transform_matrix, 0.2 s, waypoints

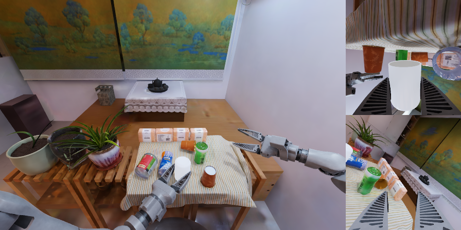R 449 -332 172, 68 71 -18, 66 -49 58, 74. L 312 -26 88, 80 -60 -2, 59 80 -8, 75. Base. Camera -120 30 646, 86 -2 -51, -2 -100 1
right matrix: -0.317 0.658 0.683 0.449 0.514 -0.486 0.707 -0.332 0.797 0.575 -0.184 0.172; gripper: 0.074
left matrix: -0.062 0.592 0.804 0.312 -0.053 0.802 -0.595 -0.026 -0.997 -0.079 -0.018 0.088; gripper: 0.075
base: 0.000 0.000 0.000

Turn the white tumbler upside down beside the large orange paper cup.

right matrix: -0.316 0.660 0.681 0.449 0.513 -0.485 0.708 -0.332 0.798 0.573 -0.185 0.172; gripper: 0.075
left matrix: 0.047 0.537 0.842 0.295 -0.022 0.844 -0.537 -0.027 -0.999 0.007 0.051 0.051; gripper: 0.071
